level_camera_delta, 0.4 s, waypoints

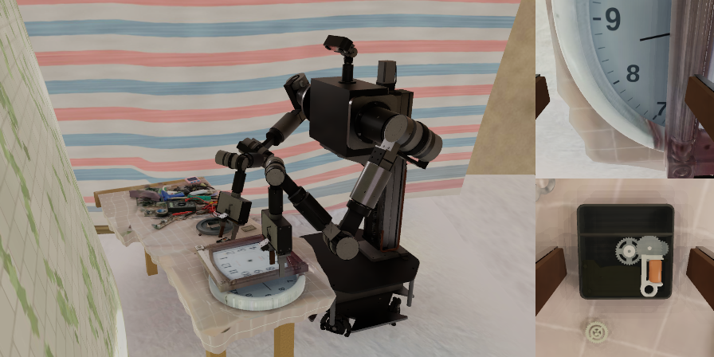R -157 843 1652, -22 95 -20, -68 0 73, 64. L 28 756 1288, 2 100 -2, -34 2 94, 74. Camera 869, 0 34 94, 100 0 0

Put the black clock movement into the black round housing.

R500506500500500500486
